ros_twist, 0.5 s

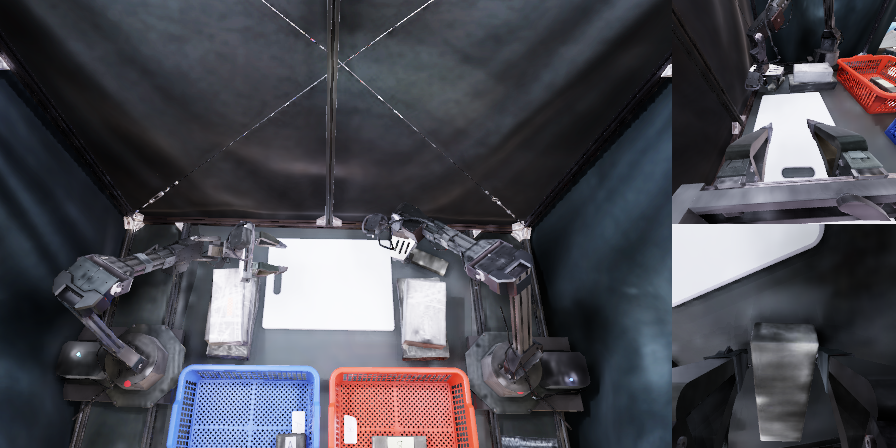R 337 -244 20, -10 -24 -96, 92 -38 0, 41. L 257 117 150, 2 -96 -28, -100 -3 1, 52. Camera -211 -1 1255, 46 -2 -89, 1 -100 3

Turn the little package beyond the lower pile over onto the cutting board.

right_twist: {linear: {x: 0.019, y: 0.048, z: 0.114}, angular: {x: 0.24, y: -0.18, z: -0.08}}
right_gripper: {position: 0.035}
left_twist: {linear: {x: 0.001, y: 0.000, z: 0.000}, angular: {x: 0.00, y: 0.00, z: 0.00}}
left_gripper: {position: 0.052}
